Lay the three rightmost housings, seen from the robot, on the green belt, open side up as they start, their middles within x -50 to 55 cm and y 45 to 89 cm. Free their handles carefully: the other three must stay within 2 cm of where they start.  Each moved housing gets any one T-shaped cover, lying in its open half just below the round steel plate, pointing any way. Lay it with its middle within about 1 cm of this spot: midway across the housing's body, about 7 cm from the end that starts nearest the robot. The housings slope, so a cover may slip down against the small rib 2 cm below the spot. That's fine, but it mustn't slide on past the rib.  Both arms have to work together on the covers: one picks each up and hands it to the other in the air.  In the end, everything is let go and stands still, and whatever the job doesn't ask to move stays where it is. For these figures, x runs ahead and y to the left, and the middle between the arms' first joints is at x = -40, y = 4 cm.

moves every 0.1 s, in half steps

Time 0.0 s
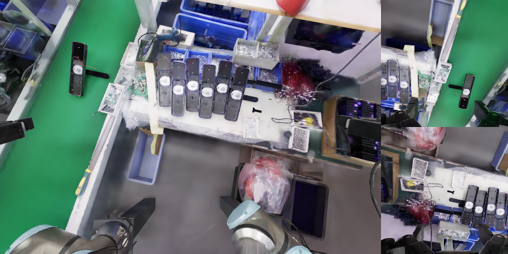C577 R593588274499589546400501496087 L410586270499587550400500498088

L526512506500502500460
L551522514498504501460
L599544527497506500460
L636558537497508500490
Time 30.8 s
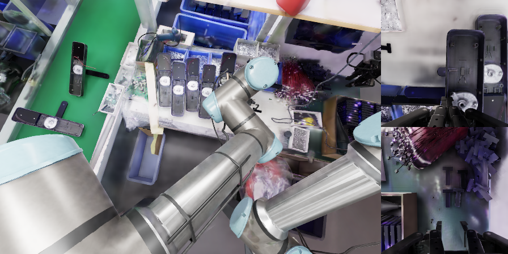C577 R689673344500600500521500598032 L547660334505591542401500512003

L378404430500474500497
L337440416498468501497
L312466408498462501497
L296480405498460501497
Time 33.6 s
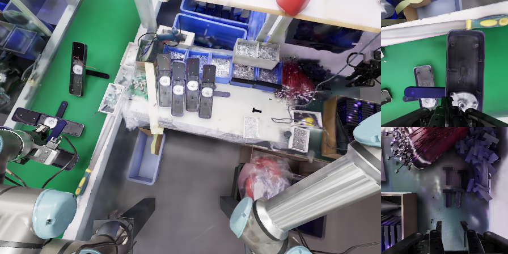C577 R689673344500600500521500598032 L375647268462591517459500409003

L297540434500456500497
L337576450500466500497
L374608465497476500497
L414626479497486500497
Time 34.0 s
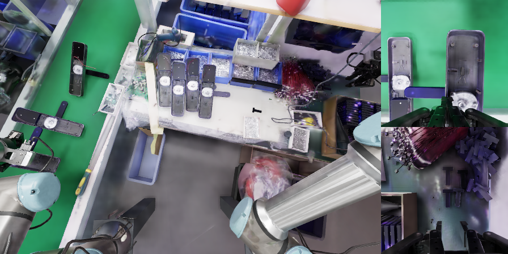C577 R689673344500600500521500598032 L351654261459591511476500403003

L442636487497492500497
L464622491
L481606493
L490580495
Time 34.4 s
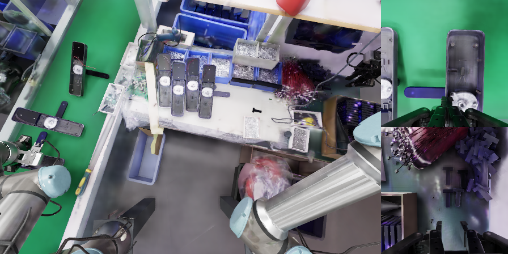C577 R689673344500600500521500598032 L346667260459591509478500402003

L496560495
L499544496
L499536496
L500526494
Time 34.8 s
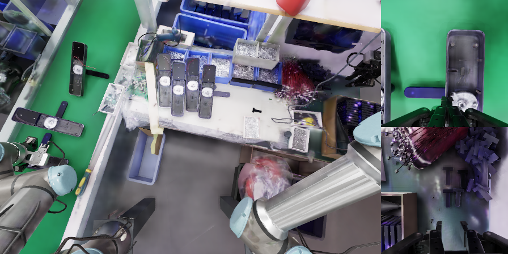C577 R689673344500600500521500598032 L346674260459591509478500402003

L500518494
L500512494
L499508496
L499506496
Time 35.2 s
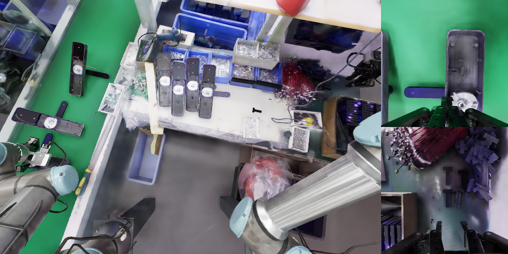C577 R689673344500600500521500598032 L346676260459591509478500402003

L500504497
hold
hold
hold
hold
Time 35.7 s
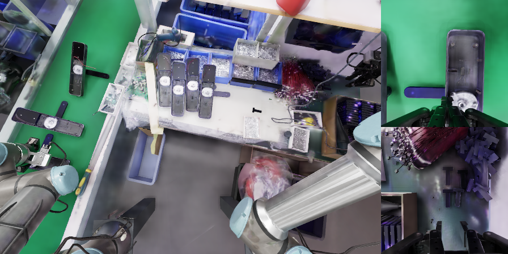C577 R689673344500600500521500598032 L345676260459591509478499402003

R480510504505500503500 L500498500500500500514
R461518507511502507500 L500498500500500500514
R441528511516502510500 L500498500500500500514
R428530514520504512500 L500496500500500500514
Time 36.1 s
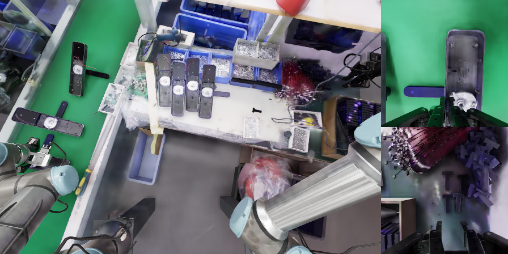C577 R685675345497600503521497598032 L346676259459591508478499402012

R421532515522504513500 L513472500500500500510
R419534516523504515500 L524446498
R438524511518502511500 L554402502
R457516508512502508500 L580366505
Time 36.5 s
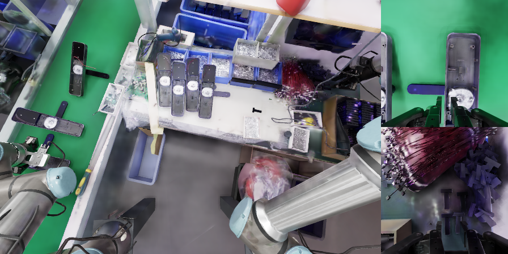C577 R676680347492599512523490597032 L348670259459591508479499402017

R475506505508500504500 L609344515500502500500
R487502503 L632332522500504500500
R494498502 L661350532500514500500
R497498503 L683372539500524500500
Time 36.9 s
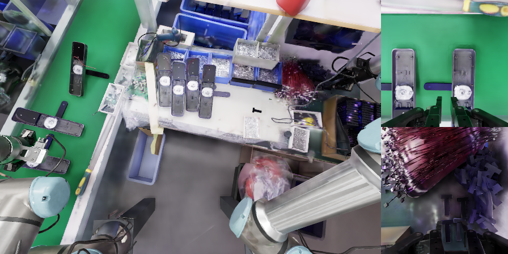C577 R674680347491599514523488596032 L364652262459591509476499403017

L703412545502536499500
L717444549502546499500
L726470553502552499500
L731484556500558500500
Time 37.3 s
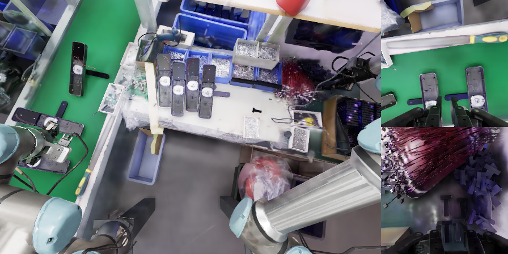C577 R674680347491598515523488596032 L389643268462591516460500408017

L734494556500560500500
L735498558500560500500
L737498556500562500500
L737500556500562500500
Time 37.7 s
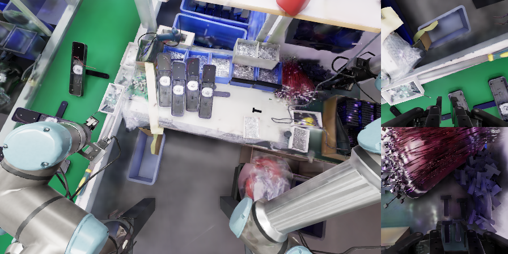C577 R674680347491598515523488596032 L413643275466591524441500419017

L738500558500562500500
L738500558500562500500
L741502558500562500500
L741502558500562500500
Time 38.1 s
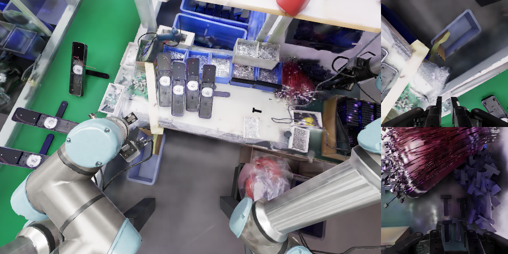C577 R674680347491598515523488596032 L442642282474591532422500437017

L741502558500562500500
L741502558500562500500
L737508564500560500500
L735514570500560500500
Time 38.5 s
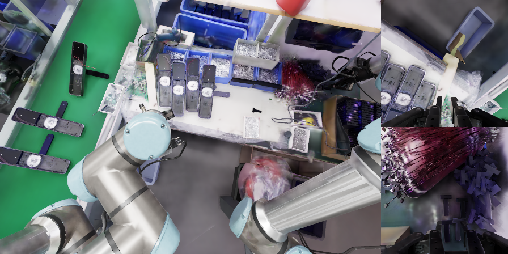C577 R674680347491598515523488596032 L474642290484591538407500462017

L727526585500558500500
L719538598500556500500
L706554613500554500500
L697566627500552500500
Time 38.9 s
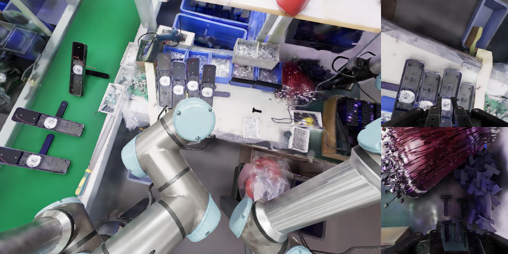C577 R674680347491598515523488596032 L500646302493591541401500485017

L683582633500546500500
L670596636500540500500
L638602619500528500500
L611602600500520500500
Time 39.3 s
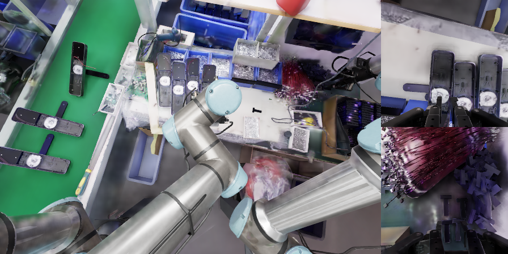C577 R674680347491598515523488596032 L521656317500591541400500502017

L571580568500512500500
L543554542500506500500
L522532523
L512518511
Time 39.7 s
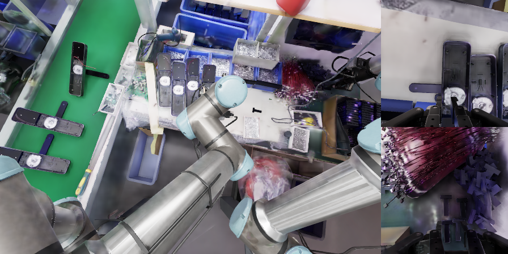C577 R674680347491598515523488596032 L527663324502591541400500506017

L505510506
L503508503
L501506502
hold
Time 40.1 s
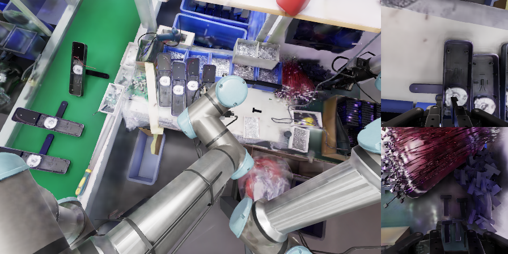C577 R674680347491598515523488596032 L528664324502591541400500506017

hold
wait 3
R493508498490500495500 L505518512500502500500
R486516499484500490500 L511536525
R477528498477498485500 L512550532
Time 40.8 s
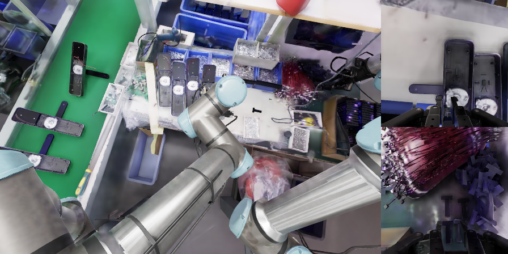C577 R673681347492599512523490597032 L528666325502591541400500506017

R474536501472498482500 L513558537502504499500
R477540501476498484500 L508546528
R483542501481498487500 L506532519
R490532501488500492500 L503518510
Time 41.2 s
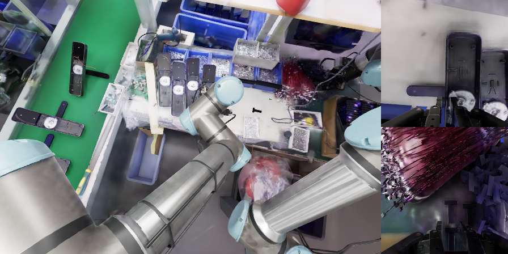C577 R670686347499600502522499598032 L529672329503591542400500508017

R494522500493500495500 L502510506
R498512501 L503504503
R498504501
hold
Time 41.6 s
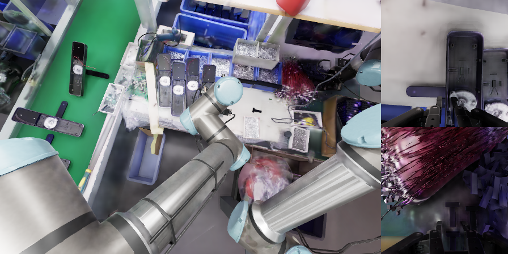C577 R670688347500600499522501598032 L530673329503591542400500508017

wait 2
R501502502 L500500500
R501504502
R501506502 L498502501
R500508500
R500508500
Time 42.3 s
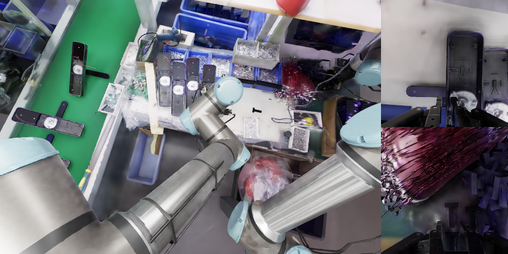C577 R670688347500600499522500598032 L530673329503591542400500508017

R500508500
R500508500 L500502500
R499510498
R499510498
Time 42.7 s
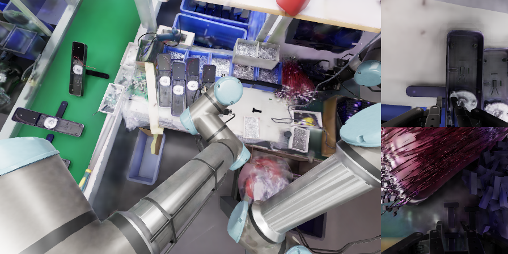C577 R670689347501600500522500598032 L530673329503591542400500508017

R499510498 L500502500
R499510498
R499510498 L500504500
R499510498
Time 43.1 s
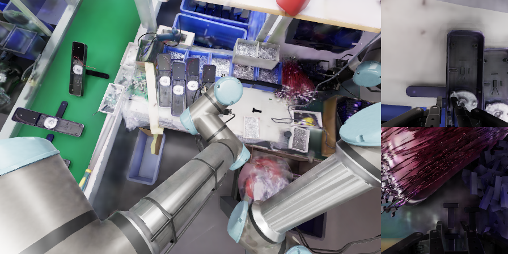C577 R670690348501600500522500598032 L530673330503591542400500508017

R500500500 L500500500
hold
R499498498
R499496498
hold
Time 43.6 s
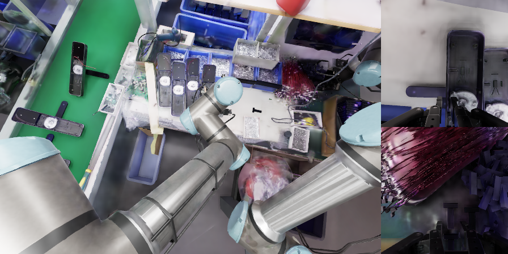C577 R670690348500600500522500598032 L530674330503591542400500508017

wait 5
L501500502
L501502502
L501504504
L500504503
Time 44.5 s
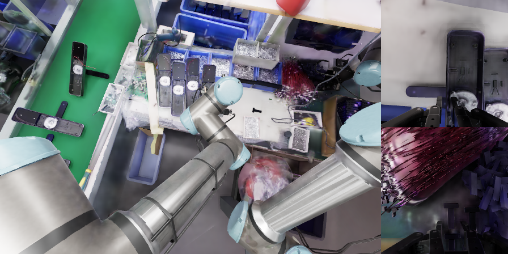C577 R670689348500600499522501598032 L530674330503591542400500508017

L500504503
L500506500
L500506500
L500506500
L500504500
hold
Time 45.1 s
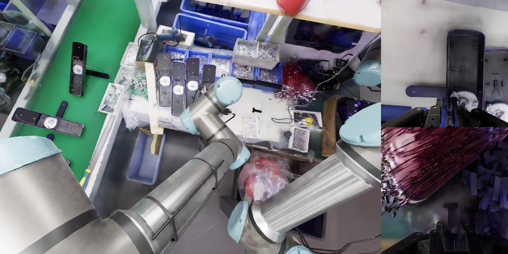C577 R670689348500600499522500598032 L530674330503591542400500508017

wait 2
R503500500
R507500502
R513500500
R520502499
R522504495
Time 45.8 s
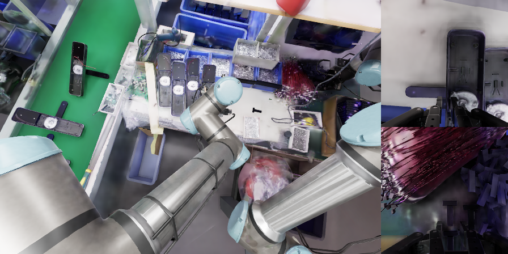C577 R671689348501600500522500598032 L530674330503591542400500508017

R523504493
R517504496
R512504495
R506504498
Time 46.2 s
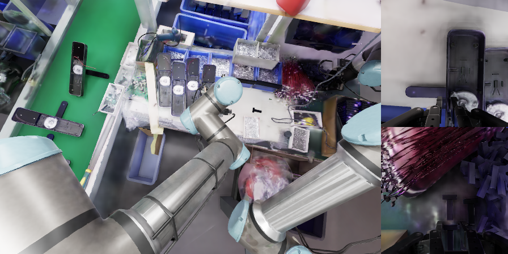C577 R673689347501600500522500598032 L530674330503591542400500508017

R503504497
hold
hold
hold
R500502500500500500467 L500500500500500500483
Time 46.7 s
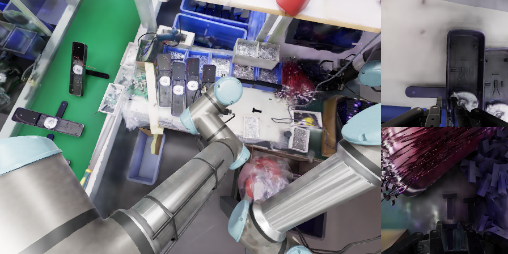C577 R674689347500600500522500598032 L530674330503591542400500508017

R500502500500500500467 L500500500500500500483
R500502500500500500467 L500500500500500500483
hold
R499502498500500500476 L500500500500500500490
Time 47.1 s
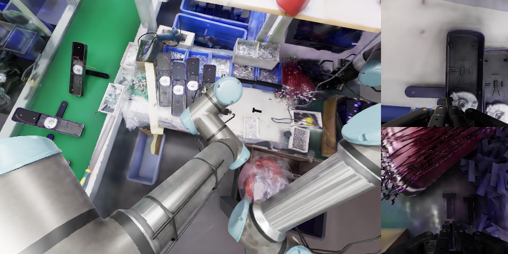C577 R674689347501600500522500598004 L530674330503591542400500508003

R497504500500500500491
R497494500504500499500 L500490500
R497484500509500498500 L500480500
R499464493519500497500 L503460500
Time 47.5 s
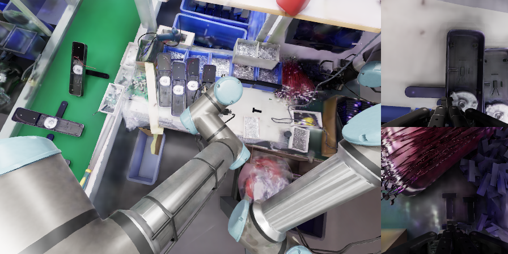C577 R674689347501600501522499598000 L530674330503591542400500508003

R500444487526500496500 L504442502
R502446487523500496500 L504448502
R502456490517500496500 L504460502
R500472494512500498500 L504476502
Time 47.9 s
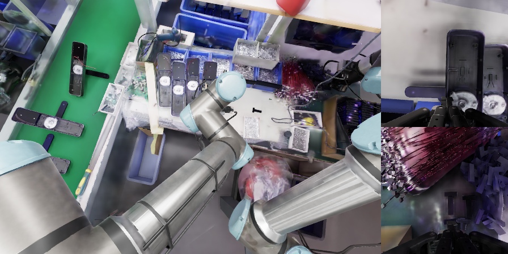C577 R674684346502600509522490597000 L530668330503591542400500508003

R500482497506500498500 L503486500
R500488500 L503492500
R500492500 L503494500
R500494503 L503496500
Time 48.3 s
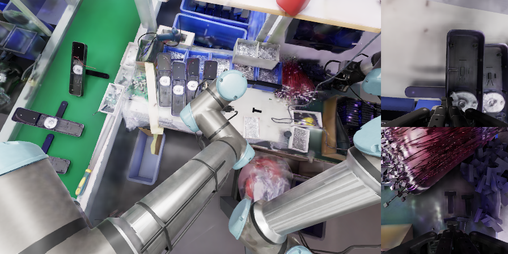C577 R674682345503599512522488597000 L530667330503591542400500508003

R498496501
hold
hold
hold
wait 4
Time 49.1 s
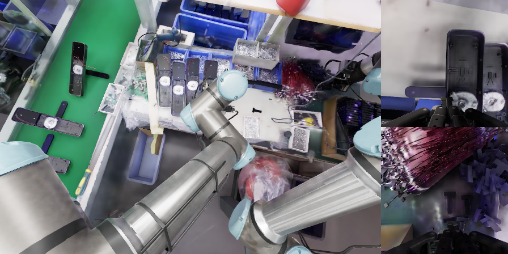C577 R674682346503599512522488597000 L530667330503591542400500508003

R500496506500500500533 L500476497
R499490511500498500533 L500452494
R499490511500498500533 L487408482500496500497
R499492508500500500533 L475372471500494500497
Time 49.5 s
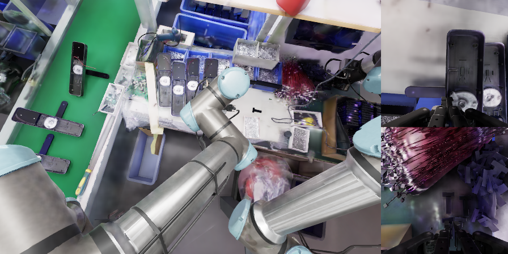C577 R674681346503599512522488597008 L530663329503591542400500508003

R500496506500500500524 L429382447500482500497
R500498503500500500509 L385402430500472500497
L345436413500464500497
L321462403498458501497
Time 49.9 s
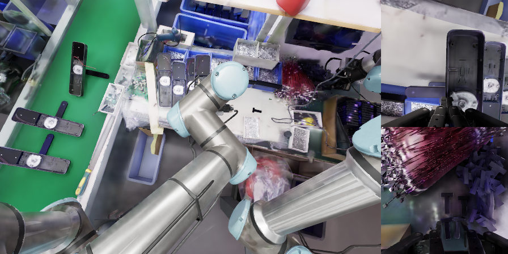C577 R674680347503599512522488597033 L519649322499591542400500498003

L307478399498456501497
L298488398498454501497
L296494395498454501497
L294496394500454500497
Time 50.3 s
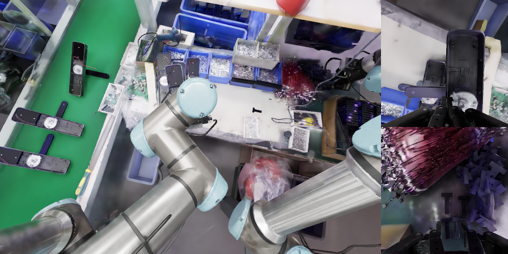C577 R674680347503599512522488597033 L498646311492591541402500481003

L296498392500454500497
L298500391500454500497
L296502390500454500497
L298502388498456501497
